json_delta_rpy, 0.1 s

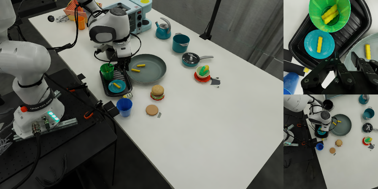R 434 -10 79, 2 1 -100, 94 33 2, 34. Camera 44 -638 791, 39 48 -78, 78 -63 0

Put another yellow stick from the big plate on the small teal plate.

{"arm": {"position": {"x": 12.3, "y": 2.2, "z": -0.5}, "rotation": {"roll": 0.0, "pitch": 0.0, "yaw": 1.7}}}
